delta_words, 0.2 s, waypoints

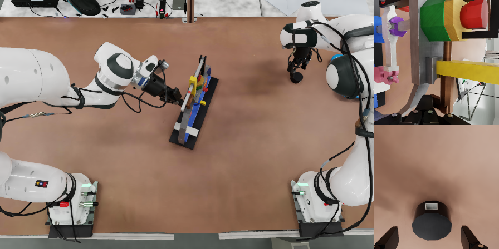R 582 996 676, 23 92 -31, 82 0 58, 80. L -14 800 394, 77 57 -28, 53 -82 -19, 0. Camera 1046, 0 93 36, 100 0 0

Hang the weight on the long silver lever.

R right 7 down 28 near 6 tipaway 0 open 1 L left 2 down 1 near 2 tipaway 0
